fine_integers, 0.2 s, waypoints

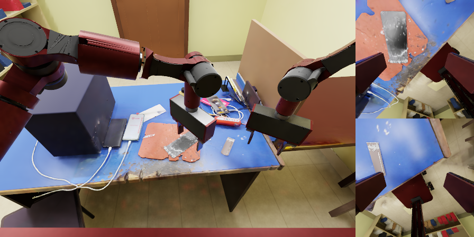R 445 -297 108, -1 0 -100, -49 -87 1, 92. L 468 -35 119, 0 0 -100, -76 -65 0, 91. Base. Camera 94 -1 605, 70 1 -71, 0 -100 -2
44497,-29683,10753,30342,-7923,-138,9156,46828,-3509,11907,-28531,13048,9,9144,0,0,0

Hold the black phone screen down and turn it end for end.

44496,-29686,10753,30353,-7905,-135,9159,46837,-3510,11906,-28528,13046,3,9158,899,496,-38
